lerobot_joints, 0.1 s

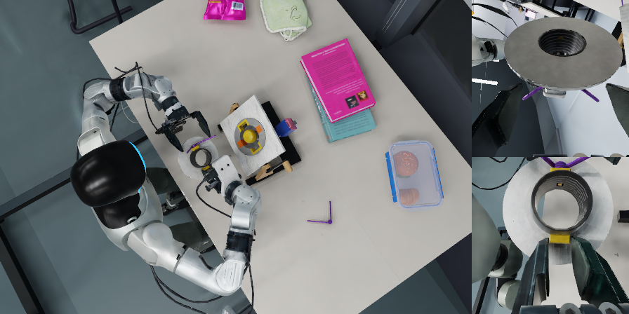R joints -72 -73 58 -17 73 30 57, 210 -30 167, -24 83 -50, 95 10 -29, 19. L joints -24 61 -1 -24 105 -41 54, 219 47 205, 4 -100 -6, 95 5 -32, 82. Camera 157 -260 1229, 12 20 -97, 85 -53 0
{"right_j1.pos": -71.6, "right_j2.pos": -73.0, "right_j3.pos": 57.7, "right_j4.pos": -16.9, "right_j5.pos": 72.9, "right_j6.pos": 29.8, "right_j7.pos": 57.3, "right_grip.pos": 23, "left_j1.pos": -24.4, "left_j2.pos": 60.9, "left_j3.pos": -0.9, "left_j4.pos": -23.7, "left_j5.pos": 104.9, "left_j6.pos": -40.7, "left_j7.pos": 53.8, "left_grip.pos": 99}

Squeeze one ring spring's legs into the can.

{"right_j1.pos": -71.6, "right_j2.pos": -73.0, "right_j3.pos": 57.7, "right_j4.pos": -16.9, "right_j5.pos": 72.9, "right_j6.pos": 29.8, "right_j7.pos": 57.3, "right_grip.pos": 6, "left_j1.pos": -26.1, "left_j2.pos": 63.4, "left_j3.pos": -5.2, "left_j4.pos": -24.0, "left_j5.pos": 101.9, "left_j6.pos": -37.0, "left_j7.pos": 51.3, "left_grip.pos": 100}
